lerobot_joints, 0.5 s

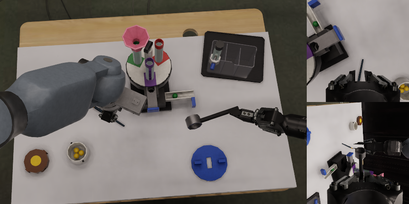R joints -13 6 -39 111 -35 33 4, 435 -160 254, 39 81 -43, 9 44 89, 10. L joints -51 -74 118 -87 -46 14 38, 505 121 82, 6 -2 -100, -88 47 -7, 22. Camera 175 44 1147, 32 -2 -95, -7 -100 0
{"right_j1.pos": -13.3, "right_j2.pos": 5.9, "right_j3.pos": -39.1, "right_j4.pos": 111.2, "right_j5.pos": -35.0, "right_j6.pos": 33.3, "right_j7.pos": 4.0, "right_grip.pos": 9, "left_j1.pos": -50.8, "left_j2.pos": -74.3, "left_j3.pos": 118.2, "left_j4.pos": -86.7, "left_j5.pos": -45.9, "left_j6.pos": 13.5, "left_j7.pos": 37.8, "left_grip.pos": 21}

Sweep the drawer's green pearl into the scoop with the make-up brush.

{"right_j1.pos": -13.3, "right_j2.pos": 5.9, "right_j3.pos": -39.1, "right_j4.pos": 111.2, "right_j5.pos": -35.0, "right_j6.pos": 33.3, "right_j7.pos": 4.0, "right_grip.pos": 0, "left_j1.pos": -47.4, "left_j2.pos": -76.0, "left_j3.pos": 116.8, "left_j4.pos": -84.6, "left_j5.pos": -38.7, "left_j6.pos": 13.1, "left_j7.pos": 40.9, "left_grip.pos": 21}
